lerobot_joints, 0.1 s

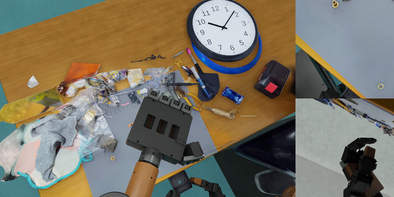R joints 121 -95 59 56 94 -49 -25, 397 -35 -5, 91 38 16, 41 -87 -29, 49, tips -92 -72 150, -116 -136 143, -76 -139 150, -37 -91 43, -18 -109 36. L joints -149 -84 -29 68 16 -50 108, 545 3 78, -19 -12 -97, 96 17 -21, 33, tips -96 78 145, -91 109 148, -68 128 146, -37 90 43, -18 109 35. Camera 444 150 760, 29 -12 -95, -10 -99 10
{"right_j1.pos": 121.5, "right_j2.pos": -94.6, "right_j3.pos": 58.5, "right_j4.pos": 56.2, "right_j5.pos": 93.8, "right_j6.pos": -48.8, "right_j7.pos": -24.7, "right_grip.pos": 32, "right_thumb_x.pos": -91.9, "right_thumb_y.pos": -72.5, "right_thumb_z.pos": 149.8, "right_index_x.pos": -116.0, "right_index_y.pos": -136.2, "right_index_z.pos": 143.2, "right_middle_x.pos": -76.4, "right_middle_y.pos": -138.7, "right_middle_z.pos": 150.2, "right_ring_x.pos": -37.3, "right_ring_y.pos": -90.5, "right_ring_z.pos": 42.9, "right_little_x.pos": -18.3, "right_little_y.pos": -108.8, "right_little_z.pos": 35.9, "left_j1.pos": -149.1, "left_j2.pos": -83.8, "left_j3.pos": -29.5, "left_j4.pos": 67.6, "left_j5.pos": 15.6, "left_j6.pos": -50.2, "left_j7.pos": 108.2, "left_grip.pos": 22, "left_thumb_x.pos": -95.7, "left_thumb_y.pos": 78.4, "left_thumb_z.pos": 144.7, "left_index_x.pos": -91.4, "left_index_y.pos": 109.4, "left_index_z.pos": 147.8, "left_middle_x.pos": -68.4, "left_middle_y.pos": 127.5, "left_middle_z.pos": 145.9, "left_ring_x.pos": -36.7, "left_ring_y.pos": 90.4, "left_ring_z.pos": 42.8, "left_little_x.pos": -18.3, "left_little_y.pos": 109.4, "left_little_z.pos": 35.3}

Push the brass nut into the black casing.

{"right_j1.pos": 121.5, "right_j2.pos": -94.6, "right_j3.pos": 58.5, "right_j4.pos": 56.2, "right_j5.pos": 93.8, "right_j6.pos": -48.8, "right_j7.pos": -24.7, "right_grip.pos": 32, "right_thumb_x.pos": -91.9, "right_thumb_y.pos": -72.0, "right_thumb_z.pos": 150.2, "right_index_x.pos": -116.1, "right_index_y.pos": -136.4, "right_index_z.pos": 143.5, "right_middle_x.pos": -76.0, "right_middle_y.pos": -138.2, "right_middle_z.pos": 150.2, "right_ring_x.pos": -37.7, "right_ring_y.pos": -90.8, "right_ring_z.pos": 42.3, "right_little_x.pos": -18.5, "right_little_y.pos": -108.9, "right_little_z.pos": 35.5, "left_j1.pos": -150.5, "left_j2.pos": -88.4, "left_j3.pos": -29.4, "left_j4.pos": 62.7, "left_j5.pos": 9.7, "left_j6.pos": -51.1, "left_j7.pos": 118.5, "left_grip.pos": 22, "left_thumb_x.pos": -95.3, "left_thumb_y.pos": 78.4, "left_thumb_z.pos": 144.7, "left_index_x.pos": -91.3, "left_index_y.pos": 109.3, "left_index_z.pos": 147.8, "left_middle_x.pos": -68.7, "left_middle_y.pos": 127.9, "left_middle_z.pos": 146.0, "left_ring_x.pos": -36.8, "left_ring_y.pos": 90.5, "left_ring_z.pos": 42.6, "left_little_x.pos": -18.7, "left_little_y.pos": 109.6, "left_little_z.pos": 34.6}
